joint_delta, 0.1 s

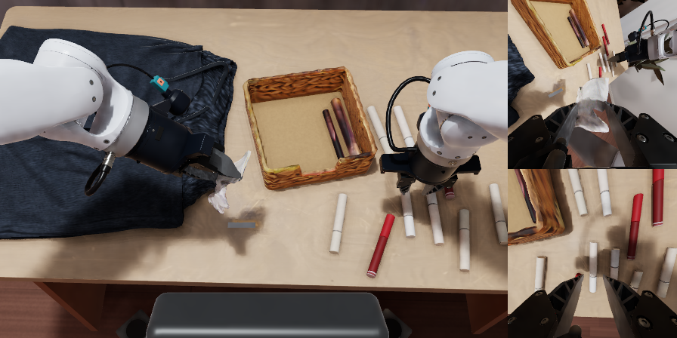R joints 19 -47 -56 -95 155 34 -35, 404 -242 61, 1 0 -100, -1 -100 0, 28. L joints -23 -44 52 -101 -137 37 -17, 364 51 174, -8 -71 -70, -31 -65 70, 39. Camera 8 3 851, 48 1 -88, 0 -100 -1

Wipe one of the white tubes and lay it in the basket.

R500500500500500500500501 L509552496513496508428461
